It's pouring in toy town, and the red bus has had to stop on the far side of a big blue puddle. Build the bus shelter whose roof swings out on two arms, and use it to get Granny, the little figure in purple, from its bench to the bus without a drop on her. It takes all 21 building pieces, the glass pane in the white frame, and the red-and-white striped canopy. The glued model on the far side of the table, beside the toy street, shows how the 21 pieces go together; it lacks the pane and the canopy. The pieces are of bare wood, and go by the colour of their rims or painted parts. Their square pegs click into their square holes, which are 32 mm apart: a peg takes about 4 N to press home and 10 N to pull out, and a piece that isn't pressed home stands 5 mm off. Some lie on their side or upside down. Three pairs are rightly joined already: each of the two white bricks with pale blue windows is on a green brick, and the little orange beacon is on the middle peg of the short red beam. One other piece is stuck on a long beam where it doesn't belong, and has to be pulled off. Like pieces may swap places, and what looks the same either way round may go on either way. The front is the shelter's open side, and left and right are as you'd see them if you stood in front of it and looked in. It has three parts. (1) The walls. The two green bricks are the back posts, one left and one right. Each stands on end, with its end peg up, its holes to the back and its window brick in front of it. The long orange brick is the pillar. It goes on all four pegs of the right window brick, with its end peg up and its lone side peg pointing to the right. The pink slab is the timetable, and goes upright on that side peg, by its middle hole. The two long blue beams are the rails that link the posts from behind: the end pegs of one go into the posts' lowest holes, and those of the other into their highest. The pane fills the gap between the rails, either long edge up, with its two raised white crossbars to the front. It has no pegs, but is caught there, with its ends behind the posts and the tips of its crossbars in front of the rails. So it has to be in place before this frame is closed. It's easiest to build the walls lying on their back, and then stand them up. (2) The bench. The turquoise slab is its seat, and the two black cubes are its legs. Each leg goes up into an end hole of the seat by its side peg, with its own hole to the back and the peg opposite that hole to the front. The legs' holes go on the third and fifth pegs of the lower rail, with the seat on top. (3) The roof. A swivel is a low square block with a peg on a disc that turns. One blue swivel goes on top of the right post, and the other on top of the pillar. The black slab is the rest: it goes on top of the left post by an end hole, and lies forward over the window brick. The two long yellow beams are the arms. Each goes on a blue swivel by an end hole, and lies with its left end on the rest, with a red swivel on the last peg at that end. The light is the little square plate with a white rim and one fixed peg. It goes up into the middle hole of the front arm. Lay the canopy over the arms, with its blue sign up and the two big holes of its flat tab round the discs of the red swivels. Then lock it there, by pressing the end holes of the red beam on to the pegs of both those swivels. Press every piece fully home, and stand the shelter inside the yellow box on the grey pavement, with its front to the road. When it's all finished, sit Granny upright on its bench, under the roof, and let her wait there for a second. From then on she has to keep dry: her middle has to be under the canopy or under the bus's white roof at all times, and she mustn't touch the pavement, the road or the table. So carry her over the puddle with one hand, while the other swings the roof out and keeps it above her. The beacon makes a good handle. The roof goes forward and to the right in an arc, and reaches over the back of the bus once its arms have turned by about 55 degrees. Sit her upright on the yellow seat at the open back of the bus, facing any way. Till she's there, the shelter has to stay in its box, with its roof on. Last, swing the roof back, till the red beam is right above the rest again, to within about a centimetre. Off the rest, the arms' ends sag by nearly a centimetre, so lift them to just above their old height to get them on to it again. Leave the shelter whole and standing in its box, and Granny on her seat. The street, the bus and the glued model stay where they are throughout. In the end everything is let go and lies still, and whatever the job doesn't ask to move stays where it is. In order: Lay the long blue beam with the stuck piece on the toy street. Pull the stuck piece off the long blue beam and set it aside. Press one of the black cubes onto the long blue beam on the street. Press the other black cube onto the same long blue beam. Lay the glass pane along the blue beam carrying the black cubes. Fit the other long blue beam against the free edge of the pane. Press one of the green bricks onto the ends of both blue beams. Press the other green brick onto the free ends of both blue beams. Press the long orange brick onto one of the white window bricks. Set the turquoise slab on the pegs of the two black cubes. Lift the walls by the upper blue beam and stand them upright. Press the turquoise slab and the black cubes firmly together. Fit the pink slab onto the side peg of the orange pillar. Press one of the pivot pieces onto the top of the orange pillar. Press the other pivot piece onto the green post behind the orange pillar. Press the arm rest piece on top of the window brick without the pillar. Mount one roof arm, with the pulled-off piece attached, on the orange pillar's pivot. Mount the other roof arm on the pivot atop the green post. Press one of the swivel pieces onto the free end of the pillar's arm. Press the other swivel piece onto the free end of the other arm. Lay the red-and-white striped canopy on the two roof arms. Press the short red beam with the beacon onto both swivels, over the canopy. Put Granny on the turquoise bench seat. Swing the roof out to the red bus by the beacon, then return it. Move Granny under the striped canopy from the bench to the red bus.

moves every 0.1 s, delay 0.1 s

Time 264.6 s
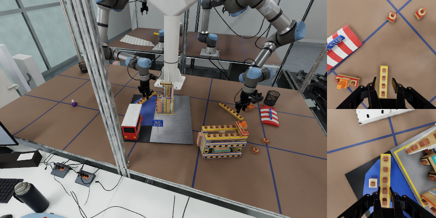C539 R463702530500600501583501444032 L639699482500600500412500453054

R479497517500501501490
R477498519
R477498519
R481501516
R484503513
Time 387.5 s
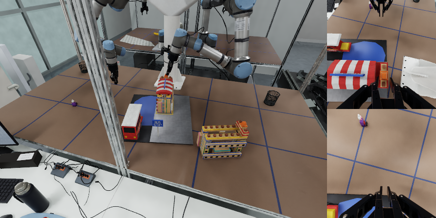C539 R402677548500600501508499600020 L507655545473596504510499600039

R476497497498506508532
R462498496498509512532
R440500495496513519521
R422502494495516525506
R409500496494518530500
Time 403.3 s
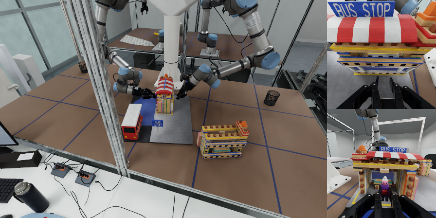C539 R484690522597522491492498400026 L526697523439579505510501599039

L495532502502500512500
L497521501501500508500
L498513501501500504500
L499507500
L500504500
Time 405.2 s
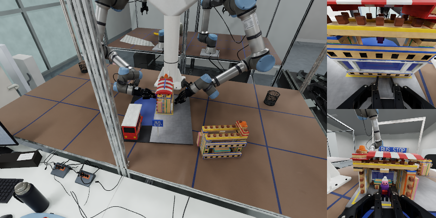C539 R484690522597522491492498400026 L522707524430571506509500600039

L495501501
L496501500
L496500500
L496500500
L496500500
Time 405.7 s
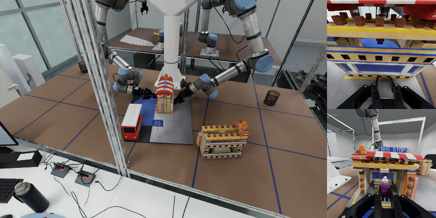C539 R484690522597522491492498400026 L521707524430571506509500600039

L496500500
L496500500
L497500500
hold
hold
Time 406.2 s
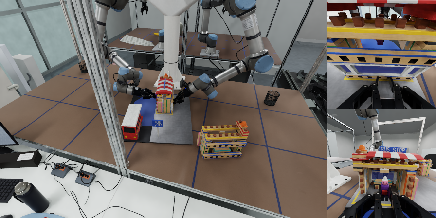C539 R484690522597522491492498400026 L519707524430571506509500600039

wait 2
L498500500
L497500500
L498500500
L499499500
L506497500
L512495499
L516494499
L518493499
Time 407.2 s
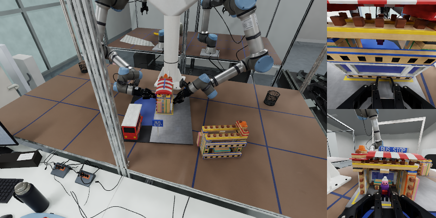C539 R484690522597522491492498400026 L520707524430571506509500600039

L514494498
L510495498
L506496499
L504497499
L502498499
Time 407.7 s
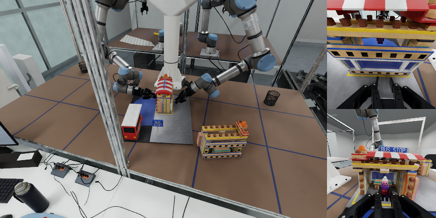C539 R484690522597522491492498400026 L523706524430571506509500600039

L501498499
hold
hold
hold
hold
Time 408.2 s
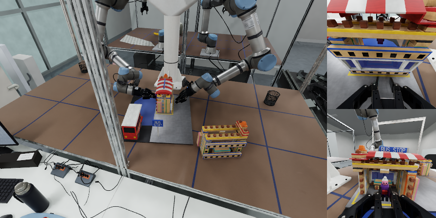C539 R484690522597522491492498400026 L524705524430571506509500600039

hold
R506501500 L500494500
R512503499 L500487500
R521505499 L500472500
R529507499501500501490 L501459500
R534508499 L501439500
R536508499 L501424500
R534507499 L501410500
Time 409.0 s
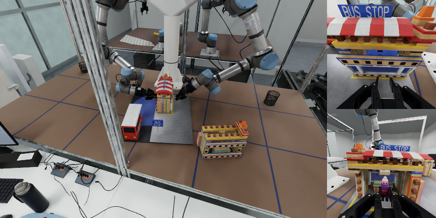C539 R490691521597522491492498400026 L524695524429571506509500600039

R530506499 L501402501
R526505500 L499403503500499498500
R524504500501501500490 L497406506500499496500
R522503500 L492420512499499492500
R522503499 L487433517499500488500
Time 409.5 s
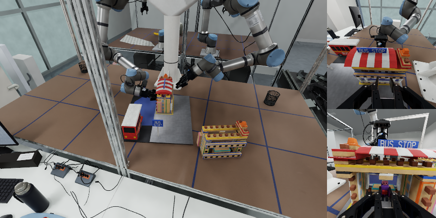C539 R499693520597523491491499400026 L523668524430572506508500600039

R521502499 L479451526499500482500
R521502499 L473465533498501477500
R518502499 L468479540498501473500
R516502500 L465488545498501470500
R512502500 L466494543498501471500
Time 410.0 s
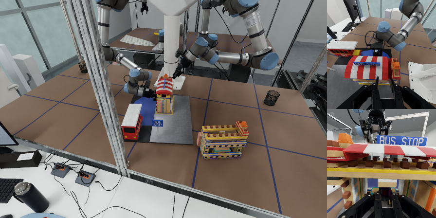C539 R505693520597522491491499400026 L516654532445584504508500600039

R509503500 L469497541498501473500
R506503500 L475500534498501477500
R505503500 L480502528499501482500
R504503501 L486507519499501487500
R503503501 L492512512500500492500
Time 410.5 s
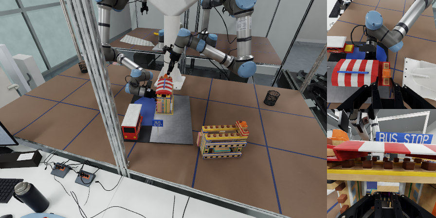C539 R508694520597523491491499400026 L507653543469595503509500600039

R503502501500500500516 L495511507500500495500
R502502501500500500516 L498509504
R502501501500499500516 L499506503
R501501501500499500516 L499504502
R501501501500500500515 L499503501
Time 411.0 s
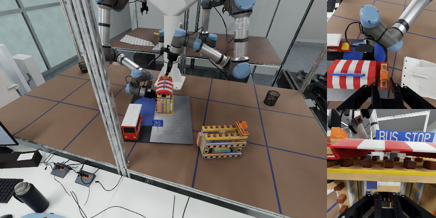C539 R508694520597523491491499400034 L506655545474596503509500600039

L500502501
hold
hold
hold
hold
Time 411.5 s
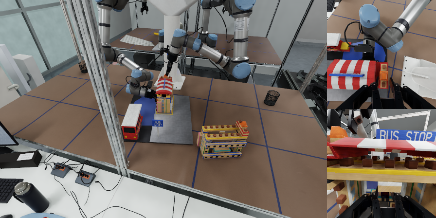C539 R508695520597523491491499400042 L506655545474597503509499600039

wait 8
L498504500
L497509500499500500500
L497511500
L497513501
L497513501
L498511501
L498511501
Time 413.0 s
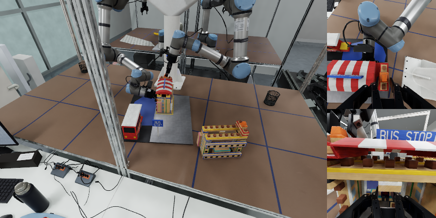C539 R508695520597523491491499400042 L505658545474597502509500600039

L498510500
L498510500
L498509500
L498508500
L499508500
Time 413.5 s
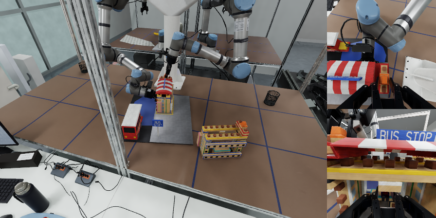C539 R508695520597523491491499400042 L504660545474597502509500600039

L499507500
L499506500
R500499499500500500460 L500503501500500500461
R500499499500500500460 L500501501500500500461
R500499499500500500460 L501500501500500500461
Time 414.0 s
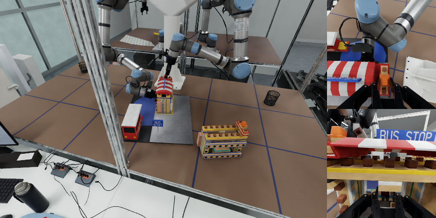C539 R508695520597523491491499400042 L504662545474597502509500600039

hold
R500500500500500500468 L501500500500500500470
R500500500500500500473 L501500500500500500470
R500501501500500500473 L501500500500500500470
R500501501500500500473
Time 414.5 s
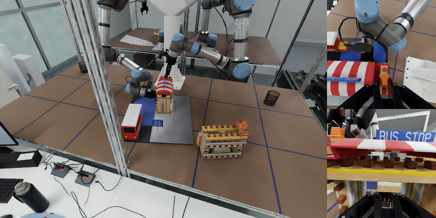C539 R508694520597523491491499400026 L504662545474597502509500600031

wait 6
R499499501 L499499500
R498497500 L499498500
R492496501 L494498501
R486496501 L490498501
R479496501 L484499501
R474496500 L480500500
R471496499500501500490 L478500500
R469497498500503500490 L477500499
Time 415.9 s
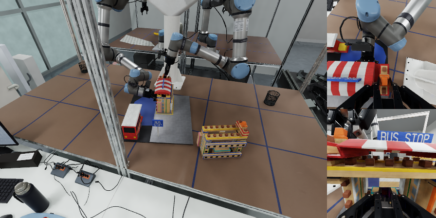C539 R504694521597523491491499400026 L501661546474597502509500600031

R467498494500507500490 L476500498
R466498490500512500490 L475500497
R465499485500517500490 L475500496
R465500482500521500490 L475500496
R465500480500523500490 L475500495
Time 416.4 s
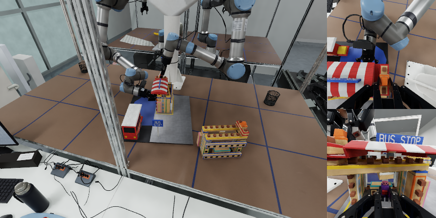C539 R494694519596523482482499402026 L494661545474597502509500600031

R466501480500524500490 L475500494
R465501478500524500490 L474500493
R465501476500524500490 L473499491
R464501473500523500490 L473499490
R465501470500521500490 L473499490
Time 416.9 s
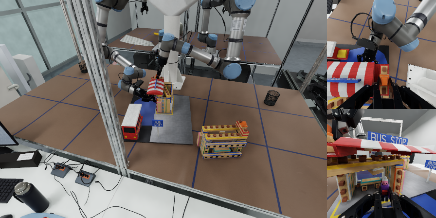C539 R484695512589523460459499409026 L487662544474597502509500600031

R465501468500519499490 L474499489
R466500467500517499490 L475500488
R467500465501514499490 L476499488
R467500463501513500490 L477499487
R467500462501511500490 L477499486
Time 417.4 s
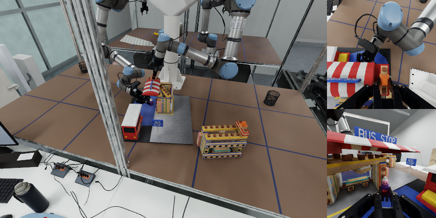C539 R474695504579523444442500418026 L479662541474597502509500600031

R468499461500511500490 L477499486
R469498461500510500490 L477500485
R469498460500510500490 L478500484
R469498460500510500490 L478499482
R469498460500510500490 L478499481
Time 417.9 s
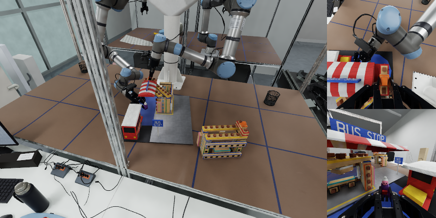C539 R464696493573523435433500425026 L472662537474597502509500600031

R469498460500510500490 L477499479
R469498460500510500490 L477499478
R470498461500509500490 L478499477
R470498462500509500490 L478499476
R475498468500508500490 L481499478
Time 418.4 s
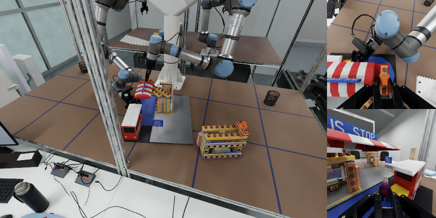C539 R455696482566523428426500432026 L466662532474597502509500600031

R480498473500506500490 L485499481
R486498481499504499490 L489499486
R491498488 L493499491
R495497492 L496499494
R498497495 L498499496
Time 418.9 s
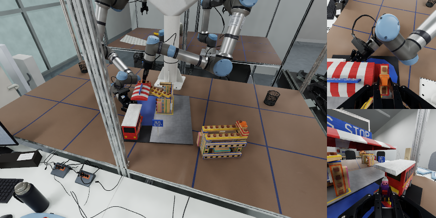C539 R449696475562523425423500437026 L462662527474597502509500600031

R499497496 L499499497
R500497497 L499499498
R500497498
R500498498
hold
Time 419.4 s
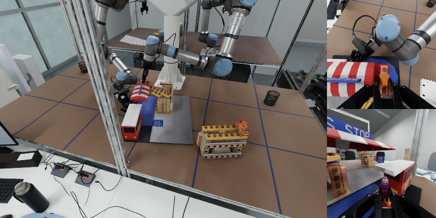C539 R449696474561522424422500437026 L461661526474597502509500600031

hold
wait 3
R501502497
R501502493
R501503491
R501502491501499500490
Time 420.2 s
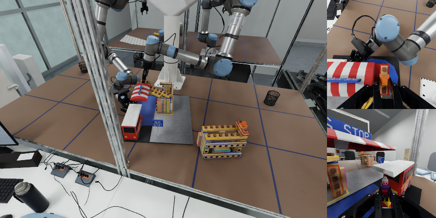C539 R449696473561522424422500437026 L461661526474597502509500600031

R501503493
R501503496
R501503498
R501503499
R500503499
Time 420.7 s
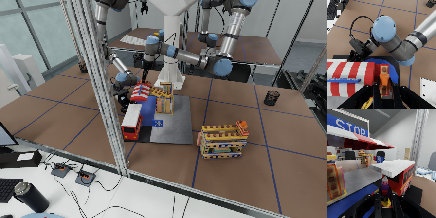C539 R449697471562523425423500437026 L461661526474597502509500600031

R500503500
R500502500500500500514
R500502500500500500512
R500501500500500501512
R500501500500500501512
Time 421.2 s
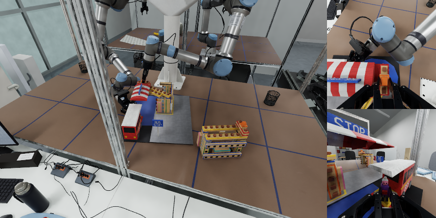C539 R449697471562523425423500436026 L461661526474597502509500600031

R500501501500500501511
hold
hold
hold
hold
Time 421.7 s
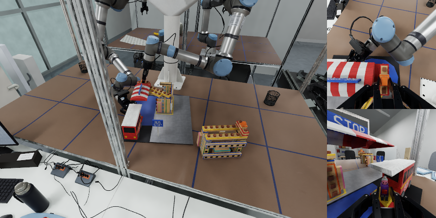C539 R449697471562523425423500436038 L461661526474597502509500600031

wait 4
R495500505
R491498510
R482495520
R474492530
R470490535
R468489537
R473490532
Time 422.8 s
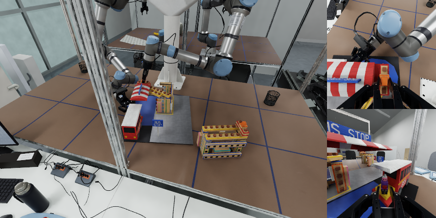C539 R444696477562523425423500436038 L461661527474597502509500600031

R478492526
R485494517
R490496510
R494498505
R497499502
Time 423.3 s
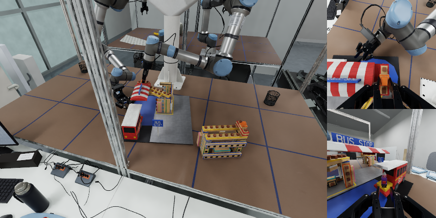C539 R438693485562523425423500436038 L461661527474597502509500600031

hold
hold
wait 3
L504500505
L509500510
L517500519
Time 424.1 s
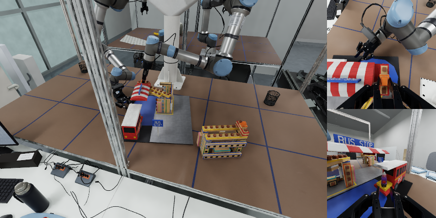C539 R438693485562523425423500436038 L462661527474597502509500600031

L525500527
L531500530
L535500532
L535500529
L535500526
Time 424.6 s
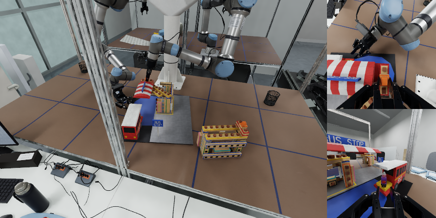C539 R438693485562523425423500436038 L469661534474597502509500600031

L534500523
L533500521
L533500518
L534500517
L534500515
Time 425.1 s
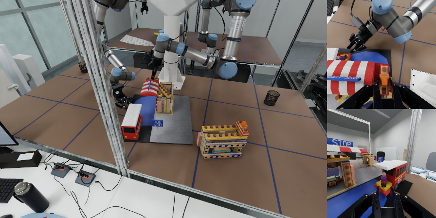C539 R438693485562523425423500436038 L479661540474597502509500600031

L535500513
L535500511
L536500510
L536500508
L537500507
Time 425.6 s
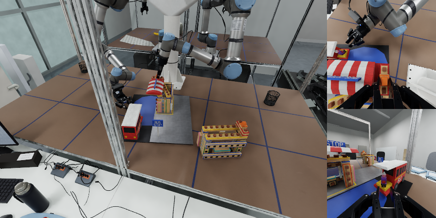C539 R438693485562523425423500436038 L489661544474597502509500600031

L537500505
L537500503
L532500502
L528500501
L519501501
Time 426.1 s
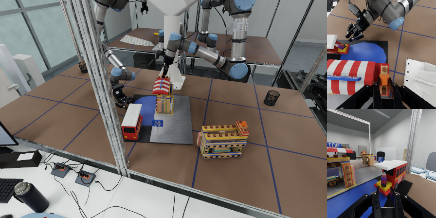C539 R438693485562523425423500436038 L500661545474597502509500600031

L512501500
L507502501
L503502501
L502502501
hold
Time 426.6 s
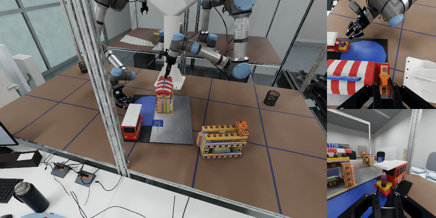C539 R438693485562523425423500436038 L504662545474597502509500600031

hold
hold
hold
L501500500500500500514
L501500500500500500511
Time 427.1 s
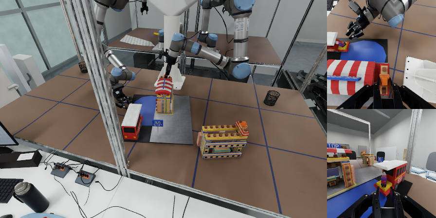C539 R438693485562523425423500436038 L504662545474597502509500600031

L501500500500500500511
L500500500500500500511
L500500500500500500510
hold
hold
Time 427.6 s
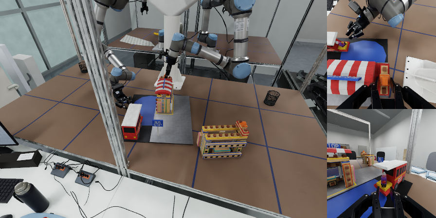C539 R438693485562523425423500436038 L504662545474597502509500600042

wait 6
L502493500
L504486500
L507474500
L510464499
L510465499
L509468499
